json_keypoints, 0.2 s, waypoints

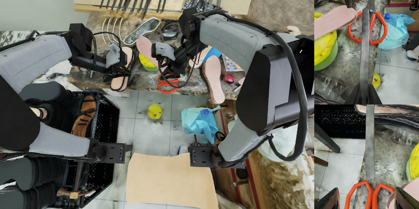R 326 -12 119, -16 65 -74, 99 12 -11, 57. L 317 127 122, 8 -74 -67, -99 -12 1, 9. Camera 51 -19 586, 28 4 -96, 3 -100 -4
{"right": {"points": [345.7, -90.1, 208.1, 288.2, -16.9, 123.0, 364.7, -7.6, 114.6]}, "left": {"points": [307.6, 216.0, 202.0, 302.5, 125.5, 122.1, 331.1, 128.9, 121.6]}}

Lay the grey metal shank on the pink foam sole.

{"right": {"points": [346.6, -94.8, 233.2, 296.1, -16.3, 148.5, 373.2, -6.5, 147.3]}, "left": {"points": [307.5, 216.1, 201.9, 305.3, 125.9, 122.0, 328.1, 128.5, 121.7]}}
